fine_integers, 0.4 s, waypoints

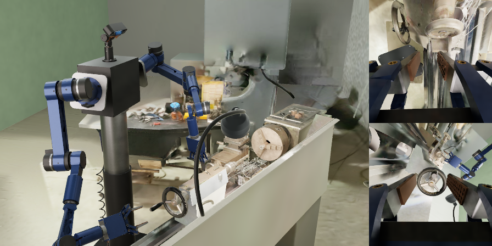R 343 -475 -108, 42 90 -12, -49 33 81, 56. L 419 44 -122, 10 21 -97, 94 -34 3, 32. Camera 938 -1614 750, -32 88 -34, 94 34 0
34287,-47517,-10848,-1747,19406,14951,5646,41890,4404,-12224,-24612,-17413,-3110,3175

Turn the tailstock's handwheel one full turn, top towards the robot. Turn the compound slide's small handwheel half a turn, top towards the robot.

34583,-46686,-10811,-1781,19401,14940,5165,42024,4553,-12945,-24676,-17343,-3174,3408
